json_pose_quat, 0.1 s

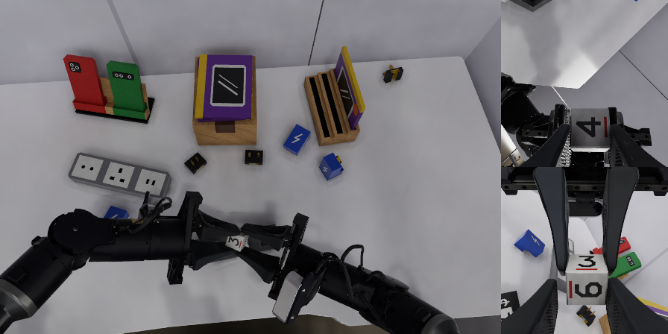R 221 -37 184, 48 87 -12, 71 -31 63, 34. L 225 -9 199, 4 -88 -47, 71 -31 63, 25. Camera 100 -34 799, 37 -3 -93, -7 -100 0
{"right": {"position": [0.221, -0.037, 0.184], "rotation": [0.124, -0.480, -0.573, -0.653], "gripper": 0.034}, "left": {"position": [0.225, -0.009, 0.199], "rotation": [0.480, 0.788, 0.339, -0.184], "gripper": 0.025}}

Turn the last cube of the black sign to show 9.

{"right": {"position": [0.223, -0.038, 0.184], "rotation": [0.122, -0.482, -0.571, -0.654], "gripper": 0.014}, "left": {"position": [0.225, -0.010, 0.199], "gripper": 0.014}}
